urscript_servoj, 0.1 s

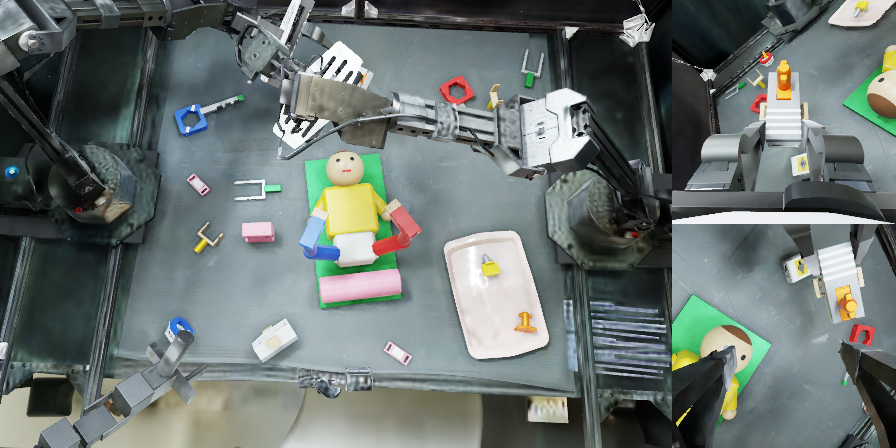R joints -1 42 -58 -31 107 29, 102 50 222, 50 -7 -86, 68 -59 44, 69. L joints 45 6 29 -83 41 -34, 208 42 160, -10 -86 -49, -79 37 -49, 31. Camera -292 25 909, 28 0 -96, 5 -100 1
servoj([-0.0150, 0.7290, -1.0088, -0.5435, 1.8729, 0.5047]) # right
rq_move(4) # right
servoj([0.7772, 0.1035, 0.5104, -1.4511, 0.7223, -0.5848]) # left
rq_move(143) # left

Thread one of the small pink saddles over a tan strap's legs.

servoj([0.0547, 0.6889, -0.9643, -0.5396, 1.8664, 0.6606]) # right
rq_move(0) # right
servoj([0.7795, 0.0965, 0.4833, -1.4170, 0.7482, -0.6031]) # left
rq_move(255) # left
